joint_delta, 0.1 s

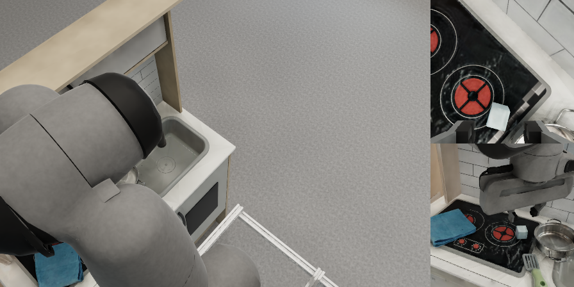R joints -3 16 -3 -152 29 174 -34, 418 -73 133, 11 3 -99, 70 -71 6, 41. Camera -82 38 1052, 34 -39 -86, -76 -65 0

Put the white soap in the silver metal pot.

R491534518508507529489499
